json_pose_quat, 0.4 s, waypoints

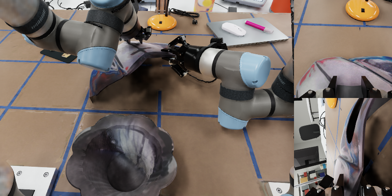R 507 -14 87, 67 66 -34, -33 -15 -93, 22. L 555 93 106, 65 -9 -75, -4 -100 8, 39. Camera -68 11 481, 68 5 -73, 6 -100 -1
{"right": {"position": [0.507, -0.014, 0.087], "rotation": [0.541, -0.735, 0.364, -0.189], "gripper": 0.022}, "left": {"position": [0.555, 0.093, 0.106], "rotation": [0.046, 0.936, -0.006, 0.350], "gripper": 0.039}}

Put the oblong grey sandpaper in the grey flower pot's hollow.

{"right": {"gripper": 0.000}, "left": {"position": [0.544, 0.107, 0.105], "rotation": [0.093, 0.918, -0.001, 0.385], "gripper": 0.000}}
